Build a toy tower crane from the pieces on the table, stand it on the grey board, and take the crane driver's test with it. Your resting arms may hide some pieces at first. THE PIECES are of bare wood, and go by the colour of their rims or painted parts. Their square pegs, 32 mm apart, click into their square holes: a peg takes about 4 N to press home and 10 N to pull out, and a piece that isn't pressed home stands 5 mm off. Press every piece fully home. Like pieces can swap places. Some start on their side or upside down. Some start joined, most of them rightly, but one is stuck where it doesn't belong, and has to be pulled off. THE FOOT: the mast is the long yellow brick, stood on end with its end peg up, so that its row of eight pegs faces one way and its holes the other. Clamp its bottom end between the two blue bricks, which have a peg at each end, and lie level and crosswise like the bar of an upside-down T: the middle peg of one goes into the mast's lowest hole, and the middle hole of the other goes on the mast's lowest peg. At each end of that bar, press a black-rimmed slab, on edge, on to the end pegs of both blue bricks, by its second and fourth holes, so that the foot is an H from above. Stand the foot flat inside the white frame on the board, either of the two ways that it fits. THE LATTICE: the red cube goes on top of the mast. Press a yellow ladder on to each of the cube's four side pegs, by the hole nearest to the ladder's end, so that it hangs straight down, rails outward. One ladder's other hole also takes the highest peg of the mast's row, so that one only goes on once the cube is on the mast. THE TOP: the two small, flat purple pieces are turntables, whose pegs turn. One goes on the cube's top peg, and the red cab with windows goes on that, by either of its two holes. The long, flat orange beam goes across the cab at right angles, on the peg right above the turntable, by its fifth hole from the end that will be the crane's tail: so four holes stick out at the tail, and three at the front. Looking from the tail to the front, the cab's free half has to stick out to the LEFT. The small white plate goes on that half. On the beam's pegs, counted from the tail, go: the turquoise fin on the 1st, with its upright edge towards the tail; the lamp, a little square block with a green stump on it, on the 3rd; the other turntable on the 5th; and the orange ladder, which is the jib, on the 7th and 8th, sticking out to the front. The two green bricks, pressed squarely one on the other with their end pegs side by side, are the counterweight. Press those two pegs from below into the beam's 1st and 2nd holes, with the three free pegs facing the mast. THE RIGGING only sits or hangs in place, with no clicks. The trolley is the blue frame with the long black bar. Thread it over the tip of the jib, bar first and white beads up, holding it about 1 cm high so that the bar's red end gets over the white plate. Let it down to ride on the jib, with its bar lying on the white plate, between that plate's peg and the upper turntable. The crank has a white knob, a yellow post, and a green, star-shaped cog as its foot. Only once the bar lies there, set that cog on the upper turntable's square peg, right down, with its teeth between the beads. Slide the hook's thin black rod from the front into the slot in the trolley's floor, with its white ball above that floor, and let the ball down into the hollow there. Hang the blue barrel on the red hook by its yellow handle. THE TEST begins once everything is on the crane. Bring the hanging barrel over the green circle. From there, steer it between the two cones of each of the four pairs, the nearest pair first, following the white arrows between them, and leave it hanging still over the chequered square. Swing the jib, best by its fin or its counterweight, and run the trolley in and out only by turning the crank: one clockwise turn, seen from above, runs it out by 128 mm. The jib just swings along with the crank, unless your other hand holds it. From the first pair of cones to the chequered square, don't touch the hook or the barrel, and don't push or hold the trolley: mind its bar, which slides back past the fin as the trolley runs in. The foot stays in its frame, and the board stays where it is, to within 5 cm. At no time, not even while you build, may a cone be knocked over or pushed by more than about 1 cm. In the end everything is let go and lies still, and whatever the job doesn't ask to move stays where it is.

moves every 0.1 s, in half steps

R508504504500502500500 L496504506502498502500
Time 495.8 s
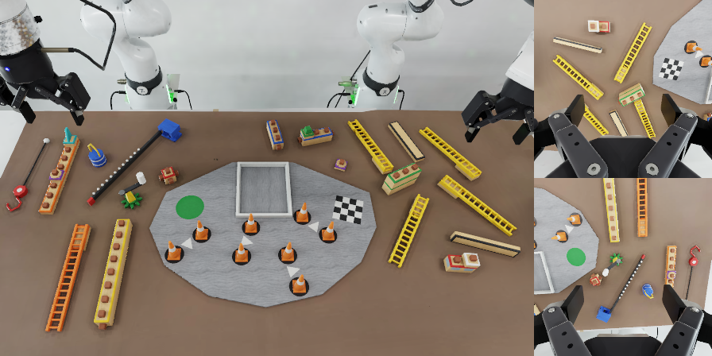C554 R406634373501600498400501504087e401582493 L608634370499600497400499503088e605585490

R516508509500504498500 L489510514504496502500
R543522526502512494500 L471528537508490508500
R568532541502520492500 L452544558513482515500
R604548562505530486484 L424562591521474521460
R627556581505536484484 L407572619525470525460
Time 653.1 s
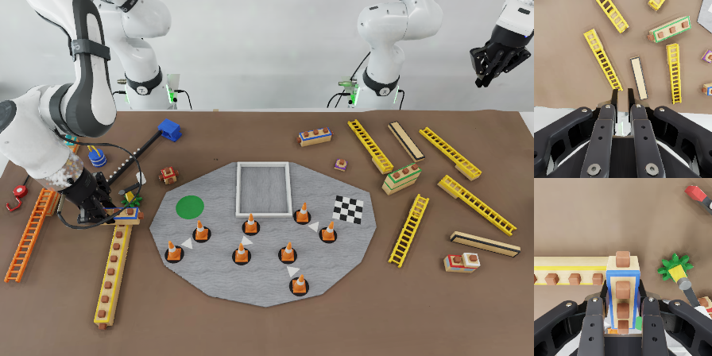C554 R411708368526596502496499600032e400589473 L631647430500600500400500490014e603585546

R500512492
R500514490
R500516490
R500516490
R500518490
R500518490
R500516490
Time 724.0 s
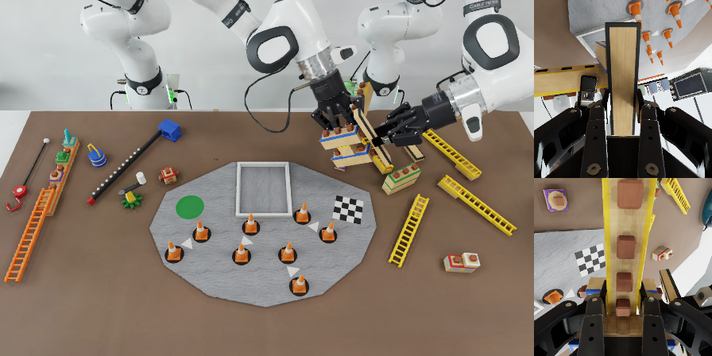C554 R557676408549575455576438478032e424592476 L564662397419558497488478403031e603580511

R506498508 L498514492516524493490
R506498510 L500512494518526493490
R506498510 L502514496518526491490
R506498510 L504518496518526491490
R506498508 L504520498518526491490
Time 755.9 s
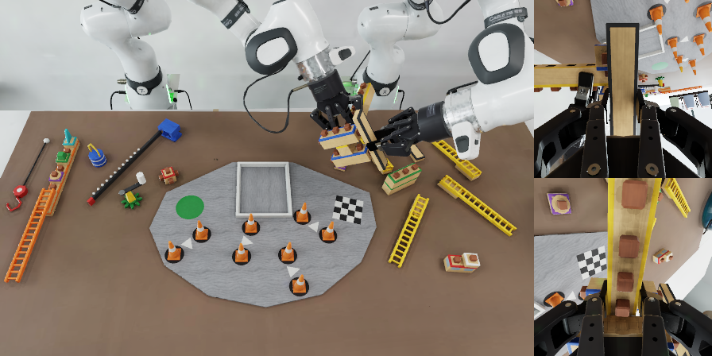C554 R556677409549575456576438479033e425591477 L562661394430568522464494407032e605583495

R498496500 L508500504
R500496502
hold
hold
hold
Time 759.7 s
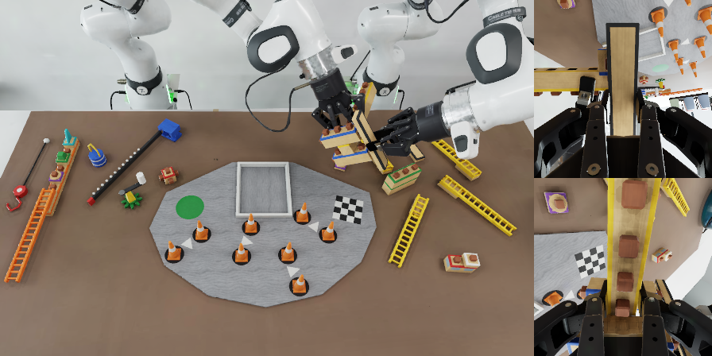C554 R557676409549575456576438479033e425591477 L562662395431569522465494407031e605583496

L512496500
L516500503
L520504507
L522508511
L524512513
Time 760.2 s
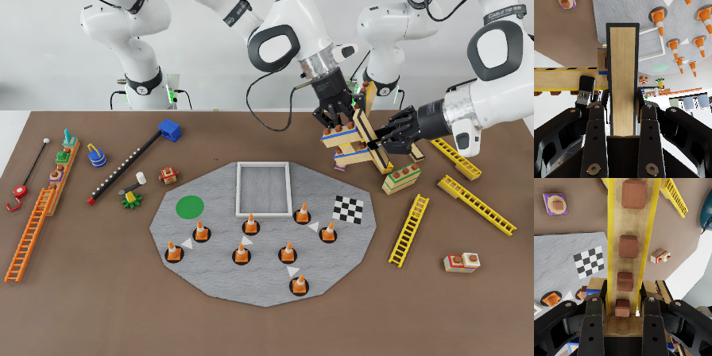C554 R558676409549575456576438479033e425592476 L563662395431569521465494407031e605583497

R496502498 L524512513
R496500496 L522512513
R496500496 L520510509
R496498496 L520508507
R496498496 L518508505
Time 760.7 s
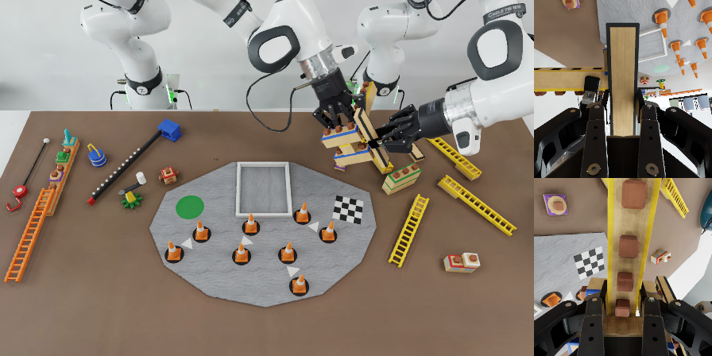C554 R558676409549575456576438479033e425592476 L564662397431569521466494406031e605582498

R496498498 L518508503
R496498498 L518508503
L516508501
L516506501
L514504501
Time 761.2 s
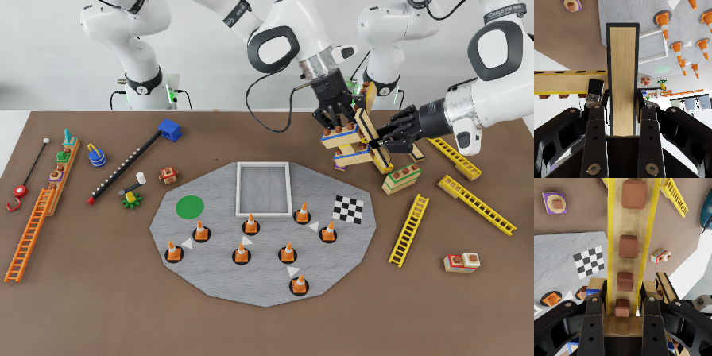C554 R558676409550575456575438479033e425592476 L565663397432570521465494407031e605582498

L510502498
L508500498
R496502502 L506498498
R496502502 L504498498
R496502502 L502498498
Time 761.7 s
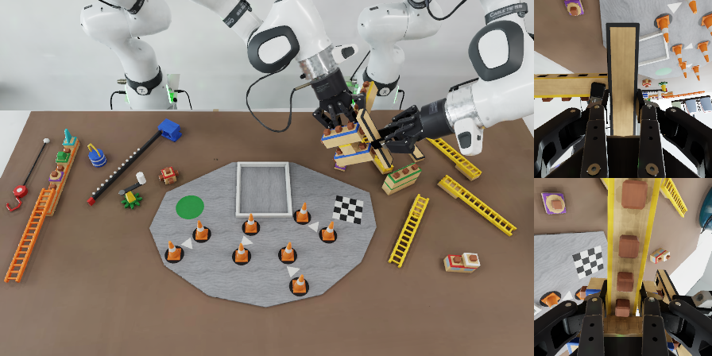C554 R558675409550575456575438479033e425592476 L566664398432570521464494407031e605582498

R496502502
R496502502
R496502502
R496502502
R496502502
R496502502
R496502502
R496500502
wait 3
L500500500496490504490
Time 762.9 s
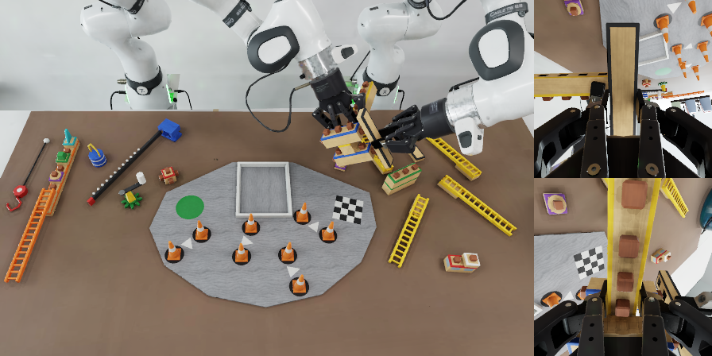C554 R558676409550575456576438479033e425592476 L566663397432571521465494407031e605582499

L502500500490480508490
L500500504486474509490
L496496510481470513490
L489494514481470515490
L487494514481470515490
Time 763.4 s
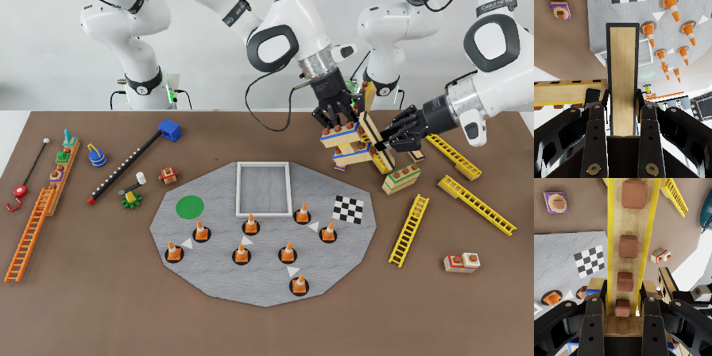C554 R557675409549575456576438479033e425591477 L567665397429570506477485404031e604581506

L488496512485478513490
L488496510490484512490
L486496505494490510490
L484496501496492510490
L484498497498494510490
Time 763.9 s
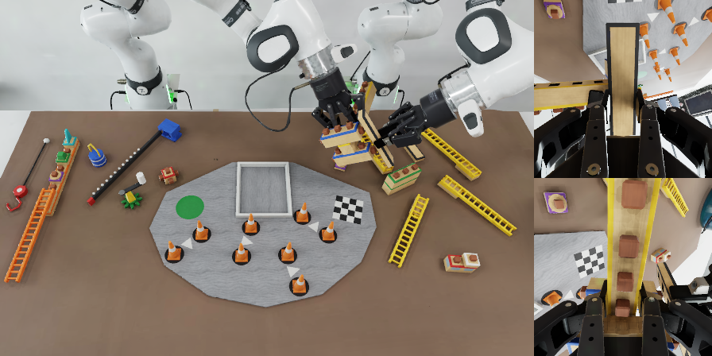C554 R557675409549575456576438479033e425591477 L567665399428569498483480404031e602580514

L484500495498494510490
L486498493498494510490
L488498492498494510490
L488498492498494510490
L488498492498494510490
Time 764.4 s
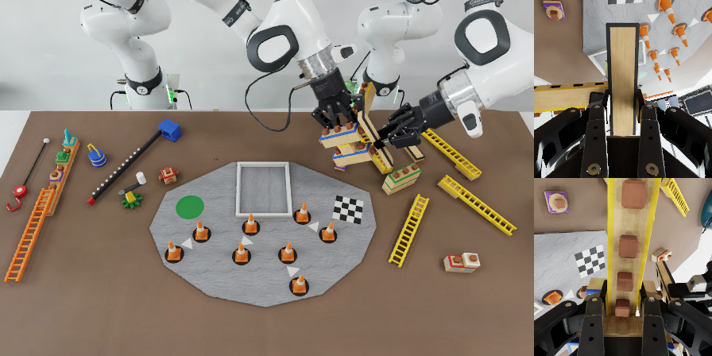C554 R557676409549575456576438479033e425591477 L567666399428569498484480404031e602580514

L484494493498494508490
L482488495500496508490
L480484497500496508490
L478482497500496510490
L476480499500496510490
L476480499500496510490
L476480499500494510490
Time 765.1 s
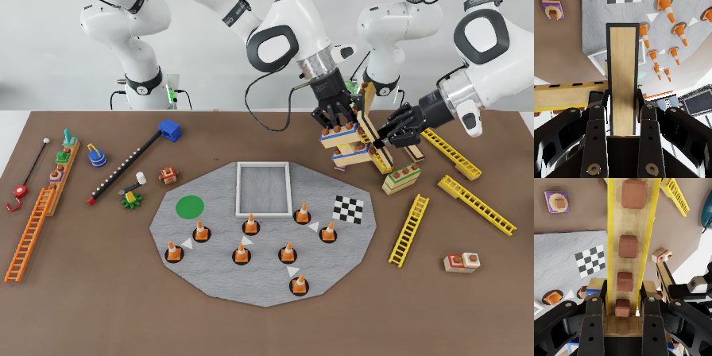C554 R557676409549575456576438479033e425591477 L567666399428569497483479404031e602580514

L476480499500494510490
L480486497500494510490
L484490497502494510490
L486494495502494510490
L486498493502494510490
L486498493502494510490
L486496493502494510490
L486496493502494510490
L486496493502494510490
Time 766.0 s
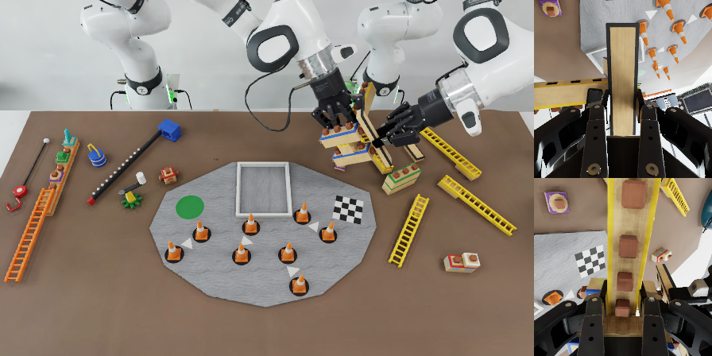C554 R557676409549575456576438479033e425591477 L566665399427568497484478404031e602580514

L490498496502496508490
L492500496
L494500498
L494500498
L494502498
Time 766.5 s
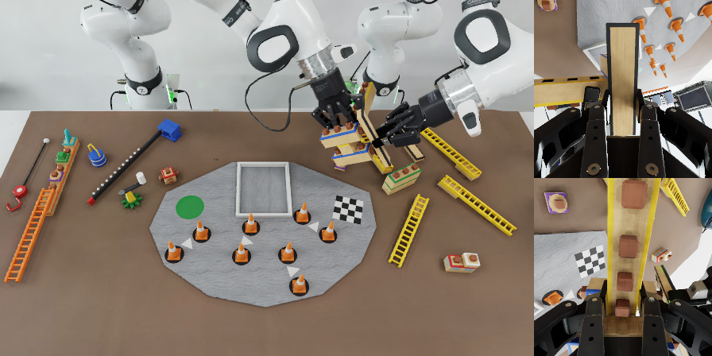C554 R557676409549575456576438479033e425591477 L566665399425566495487478403031e602580514

L494502498
L494502498
L492498498
L488496500
L488494500
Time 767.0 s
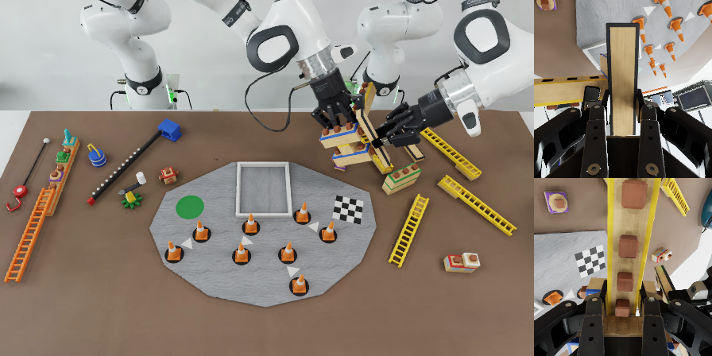C554 R557676409549575456576438479033e425591477 L565665398425566495487478403031e602580514

L486492499
R504498502 L486490499
R504498502 L484490499
R504498502 L484490499
R504498502 L486492499
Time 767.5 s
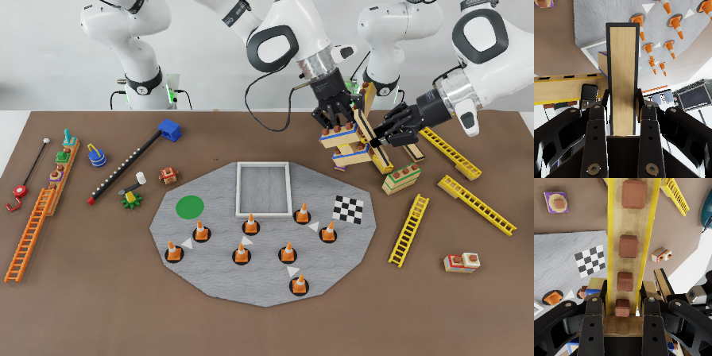C554 R557676409549575456576438479033e425591477 L564664398425566495487478403031e602580514

L490492502
L490492502
L490492502
L490492502
L490492502
L490492502
L490492502
L490492502
L492496498
L494498494
L494500492504498500490
L494502488506496500490
L495502486504504500490
L493502484502510500490
L493504486504516498490
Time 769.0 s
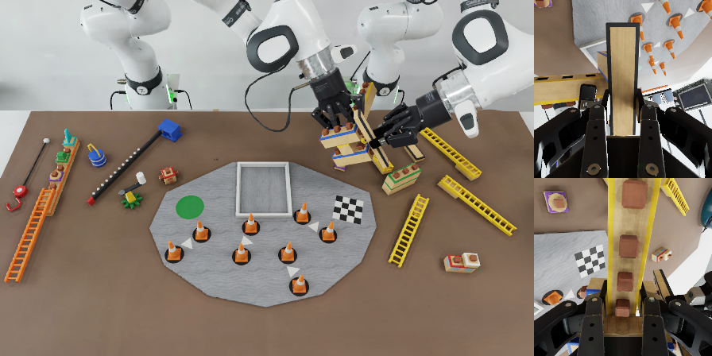C554 R557676408549575456575438478033e425591477 L564664397425566496486478404031e603580513

L494502488508520496490
R506500504 L496502492516518493490
R508498508 L498502494524514489490
R508498508 L500502496526514489490
R508498508 L500502498524516489490
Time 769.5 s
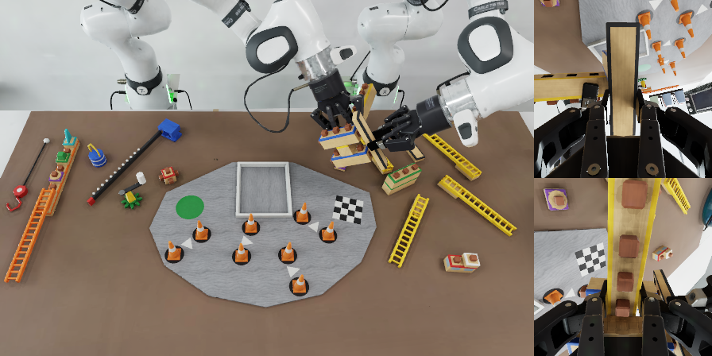C554 R556676408549575455576438478033e425591477 L563664397426567506478484404031e604581506

R508498508 L500502498516520491490
R508498508 L500504500510524492490
R508500508 L502504502510522490490
R508500510 L502504506512520490490
R508500510 L504504508512514490490
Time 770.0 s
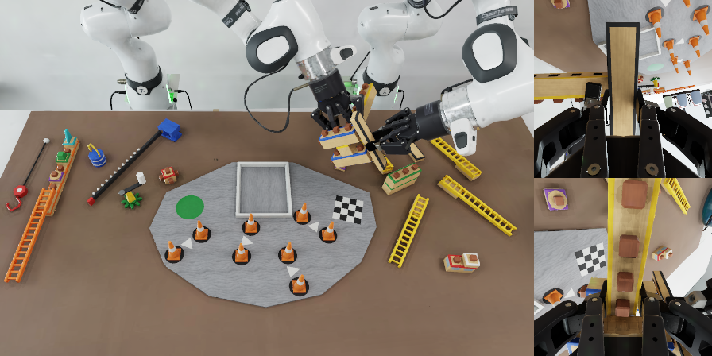C554 R556676408549575455575438478033e425591477 L562665397428567517468490406031e604582500

R508500508 L506504508514508489490
R508500508 L506504510510504490490
R508500508 L506504510506504492490
R508500508 L506504510506504492490
R508500508 L506504510506504492490
R508500508 L506504510506504492490
R508500508 L506504510506504492490
R506500508 L506504510506504492490
R506500508 L506504510506504492490
R506500508 L506504510506504492490
R506500508 L506504510506504492490
R510494506 L502508512506506492490
R516486505 L495512516506506490490
R520480505 L491518520508508490490
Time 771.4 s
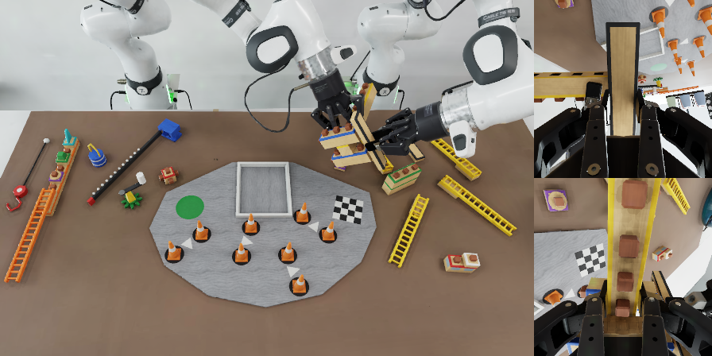C554 R557676408549575456575438478033e425591477 L562665397429567519467492406031e604582498

R522474503 L485522523510510492490
R526470501 L483526525510510494490
R530464499 L479528527510508494490
R532460497496494498490 L477528529508506494490
R534456495496494496490 L475530529506506492490
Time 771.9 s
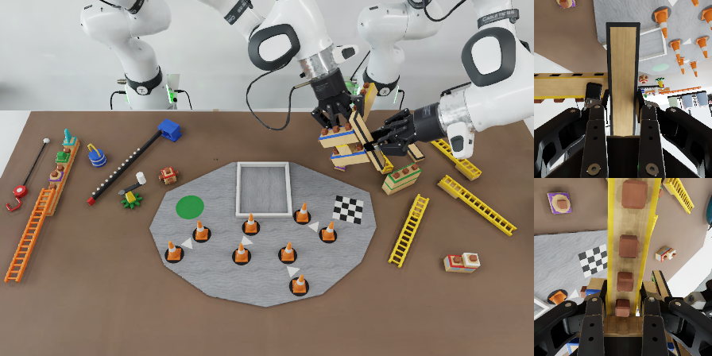C554 R556676409546577456576440476033e425591477 L562666398429567520466492406031e604582498

R536456495494494496490 L475528529506508488490
R536456493494492496490 L475528529507508486490
R536456493494492494490 L475528527509512486490
R536454493494492494490 L477526527511514486490
R536454493494492494490 L477526527512514488490
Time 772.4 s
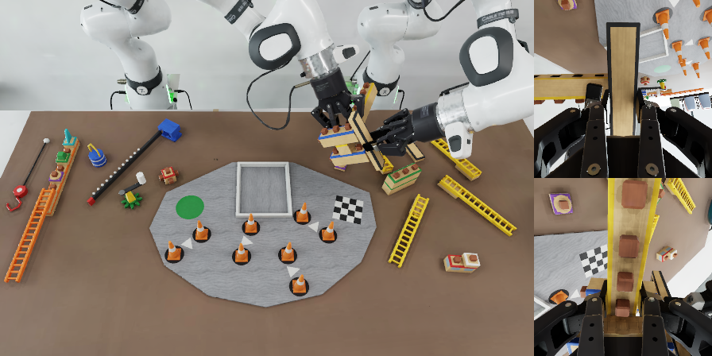C554 R556676409546577456577441476033e425591477 L562666398430569521465493407032e604582498

R536454491494492494490 L477524525514514491490
R536456491494494494490 L479524523514510495490
R536456491496494494490 L479524523514508499490
R536454491496494492490 L479522525510506496490
R536454491494494492490 L481522525508504496490
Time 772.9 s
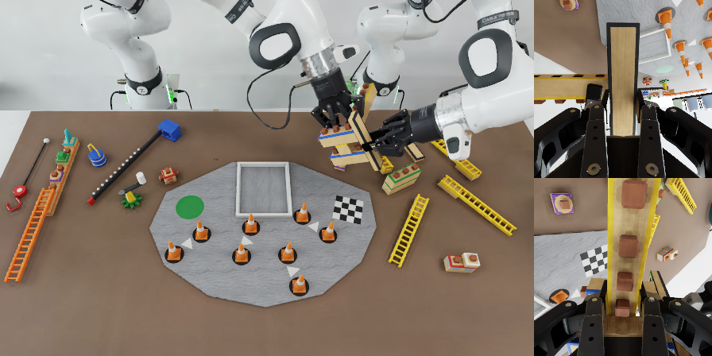C554 R556676409545577456577441476033e425591477 L561667398431568523464494407032e604583497

R536454491494494492490 L481522523508504494490
R536454491494494492490 L481522523508504494490
R536454491494494492490 L481522523508504494490
R536454491494494492490 L481522523508504494490
R536454491494494492490 L481522523508504494490
R536454491494494492490 L481522523508504494490
R536454491494494492490 L481522523508504494490
R536454491494494492490 L481522523508504494490
R536454491494494492490 L481522523508504494490
R536454491494494492490 L481522523508504494490
R530462491494494492490 L489514520508504494490
R526470493494494492490 L497506516506502496490
R520478495494494492490 L506500512506500496490
R514486497494494492490 L514492507
R508492498494494492490 L522486505504498498490
R502500500494494494490 L528482503
R500502502496496496490 L526486505
R498504502 L524488505
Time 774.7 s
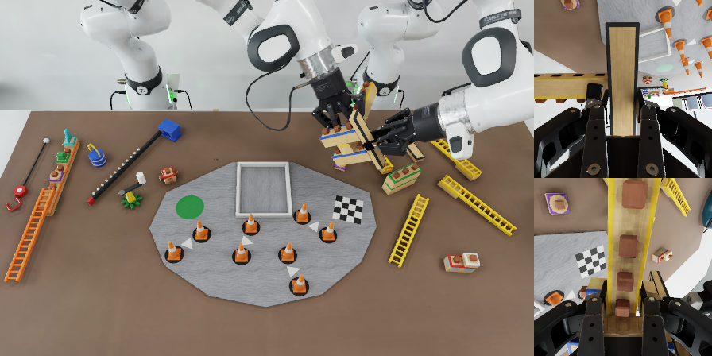C554 R557676409548576456576439478033e425591477 L562666398430568523464494407031e604583497

R496506502 L524488503
R496506502 L522490503
R496506500 L522490503
R494506500 L522492503
R492508500 L518494501
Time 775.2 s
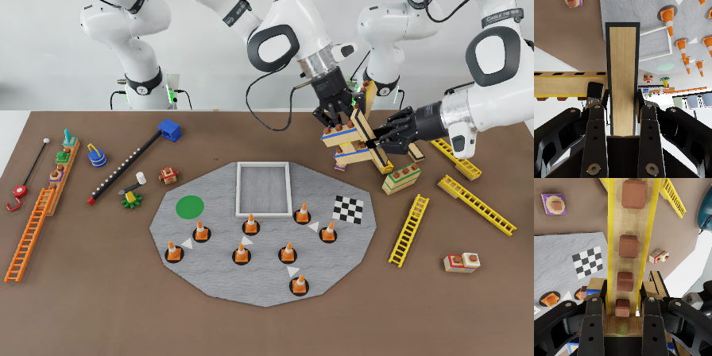C554 R558675409550574456575437480033e425591477 L563665399430567524464495407031e605583497

R488510498 L516496499
R488512498 L514498499
R488512498 L514498499
R488512500 L514498499
R488512498 L510500500498498494490
R490510498 L506502500496496494490
R492508498 L504502502496496494490
R492508496 L502504502494496494490
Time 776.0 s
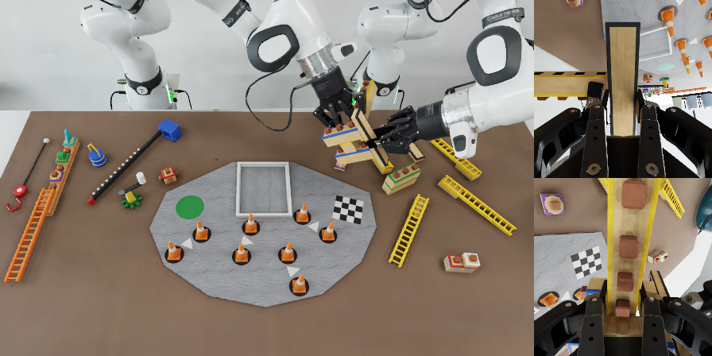C554 R558675409551574456575437480033e425591477 L563664399430567524464496407031e605583497

R486508497504506500490 L502504502494496494514
R478506499508508498490 L504504502494496494513
R452504504518518489490 L504504502494496494513
R424502509531528479490 L504504504496496494509
R394492510543542470490 L500506510
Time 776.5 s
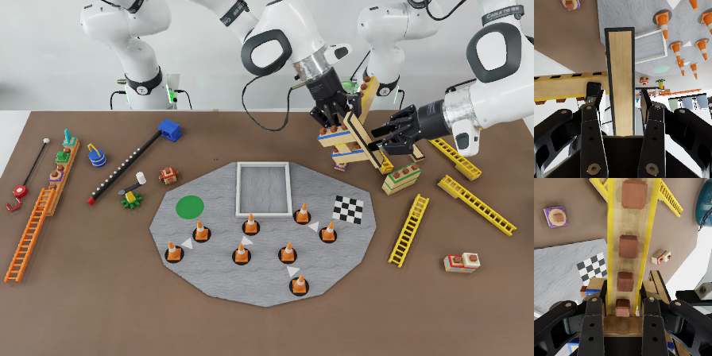C554 R555676411554574461567434467033e423590479 L564664398430569520467494406044e605582498

R400488504533536477490 L498506512
R406484506527532481490 L498506510
R412492509525530485490 L500506506
R428486501523526487490 L502500500
R434490495518522491490
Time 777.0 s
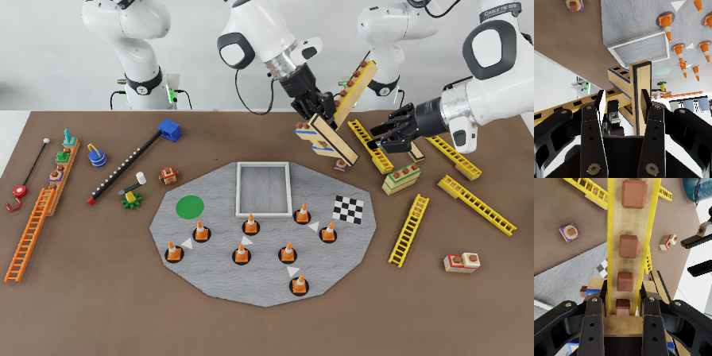C554 R542673412559573466547435441033e417585490 L564665399431570520467494406044e604582500

R438498494516520493490 L502498496
R448506500514518495490 L502498496
R440508502522522491490 L504494496
R442500508527524487490 L504494496
R426486505543534478490 L516482493
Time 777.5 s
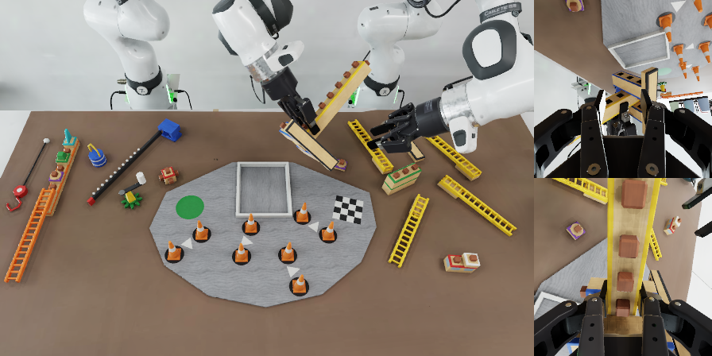C554 R532674412560573468532442425033e418583502 L564665399432570520467495406044e604582500

R414470505555544468490e490494606 L526472489
R404460504565550462490e484496607 L542462490500504500500
R400458508572552461490 L554456494500506500500
R401460512578554461490 L570474513496516496527
R403464516580556461490 L579498529494524494527
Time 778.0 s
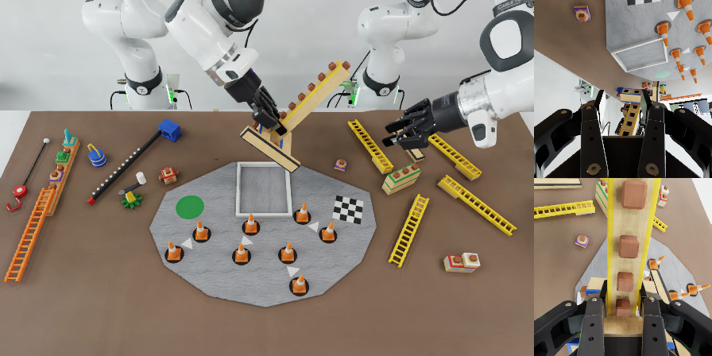C554 R513669409566572478492477403033e416582517 L573661399435573520464494407051e605582501

R405466518582556461490 L588536557488536490527
R407466518584554461490 L593562578486546487515
R407464516585552463490 L594584598486554487500
R410462511585552463490 L596596610488556488500
R410460509587550467490 L596600614488558488500
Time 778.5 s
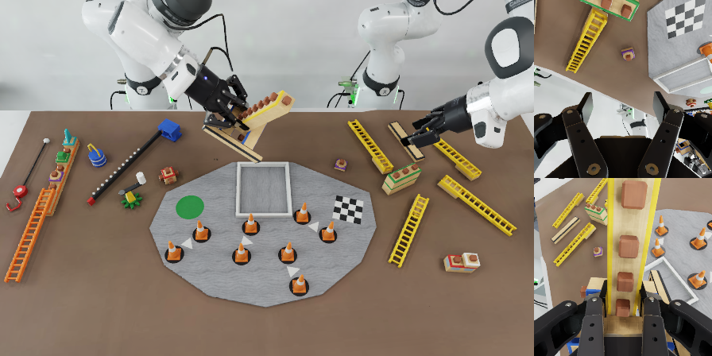C554 R493665409574566489458534416033e412582524 L593675413452582532438494422072e606581503

R410460507587548469490 L598604612488558488500
R410460509589546471490 L596604610490560490500
R408462506591544473490 L594604610492560490500
R408462506591542475490 L584602603496556494500
R410462505589538477490 L574600599498550496500
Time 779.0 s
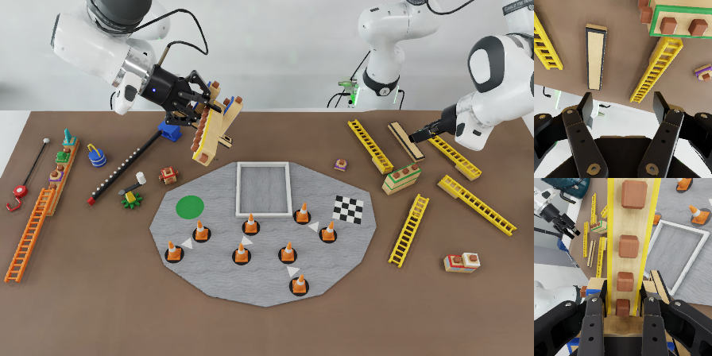C554 R473660409581558500445577467033e411582522 L611696433474587543413499450072e606581507

R424464503581532481490 L551588582500538498500
R438466500571526481490 L533576567500530500500
R462470495553516484490 L516550547498518502500
R480474491537508485490 L507532530498512502500
R496480490520500489490 L503514516498508504500
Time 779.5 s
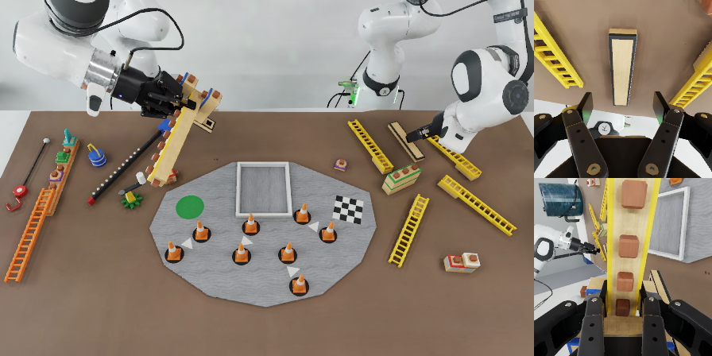C554 R461657410585553504447585508032e409581520 L616709443482587547407501462072e606581508

R504480492510496488490 L504502508498506504500
R508480494506494490490 L504498504498504504500
R508480494504494490490 L504496502
R508480494504494490490 L504496502
R508480494502494490490 L504496504
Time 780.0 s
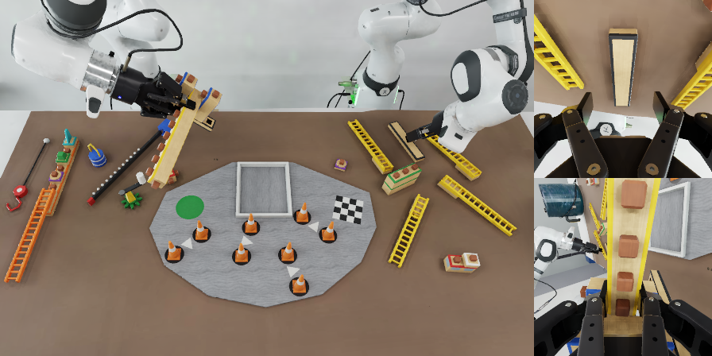C554 R461656410586551506448585510033e409581519 L617709444482587546407500464072e606581508

R506484492502496492490 L502498504
R504490492502498494490
R504494494
R506498498
R506498500
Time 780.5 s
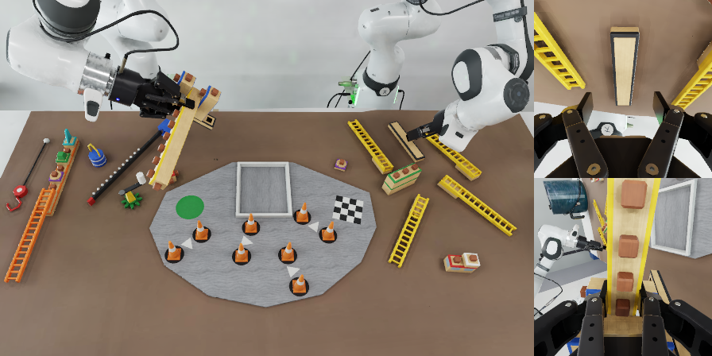C554 R461655409587549509450586511033e408581516 L617709444482587546407499464072e606580509

R506498502
R506498502
R502496500
R500498500
hold
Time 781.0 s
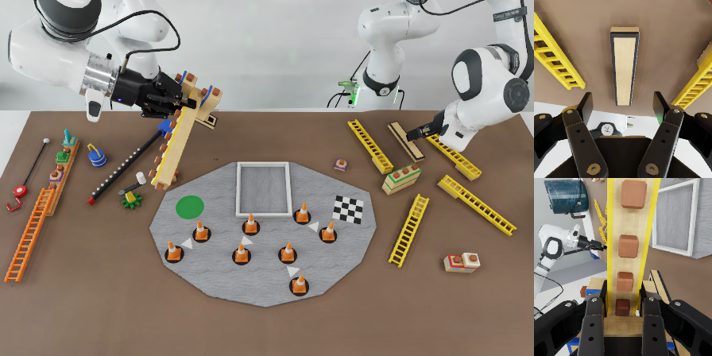C554 R462655409587548509451586511033e408581515 L617709444482587546407499464072e606580509

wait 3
L496506502
L496512506
L491532516
L489548522500502498500
L489556526
L487558526
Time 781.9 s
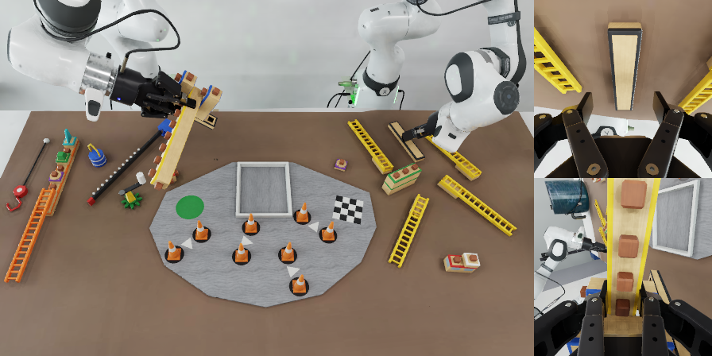C554 R462654409587548508451587510033e409581516 L616714448482587546406500465072e606580509

L491550518
R500504502 L494542512
L496532504
L496526500
L496520496502500500472
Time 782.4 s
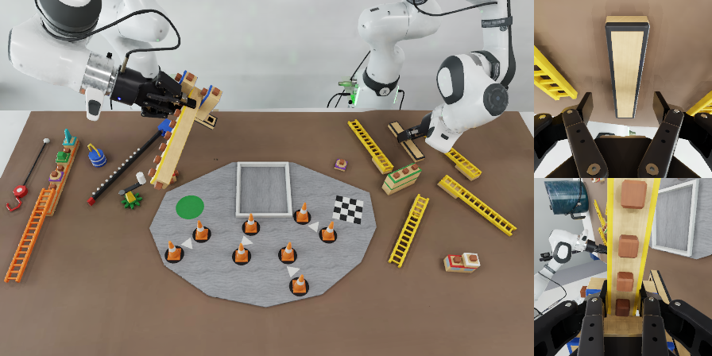C554 R462655409587549508451586510032e409581516 L615718451483587546406500465072e606580509

L496516492502500500472
L498514492502500500465
L498516492502500500481
L498516492502498500490
L498514492
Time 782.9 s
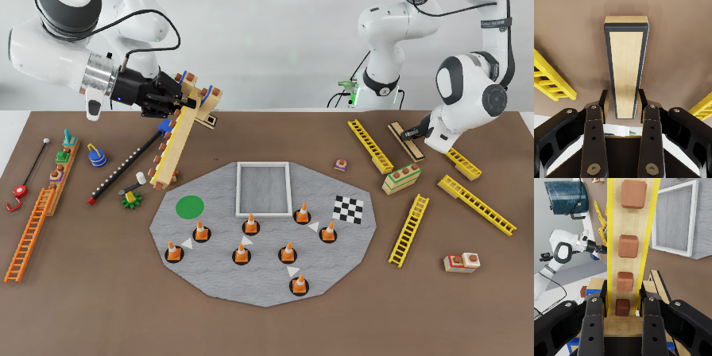C554 R462655409587549508451586510032e409581516 L615719451483587546406500465035e606581508

L498512492
L498512492
L498506492
L498500492
L498494494
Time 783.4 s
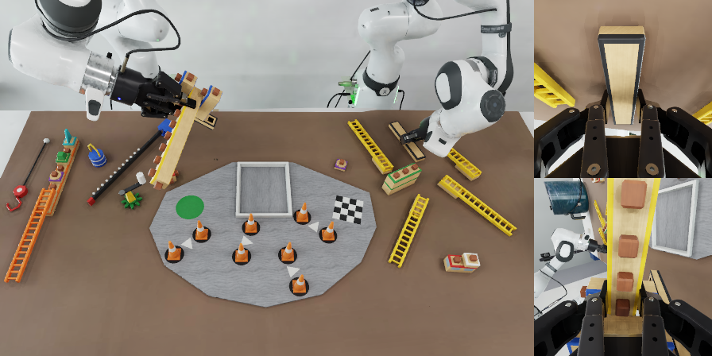C554 R462655409587549508451586510032e409581516 L615721451483587547406501465033e606581505

L498494496
L498494500
L498494502
L498494504
L498494504
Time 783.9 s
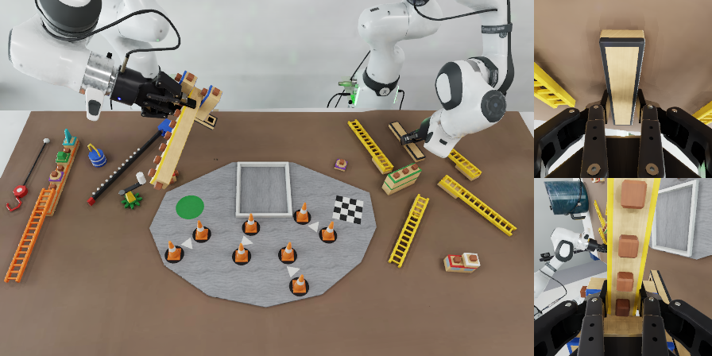C554 R462655409587549508451586510032e409581516 L615721450483587547406501465033e606581505

L498494504
L496494504
L496494504
L498496504
L498496502
L500496502
L500496502
L500496502498502502467
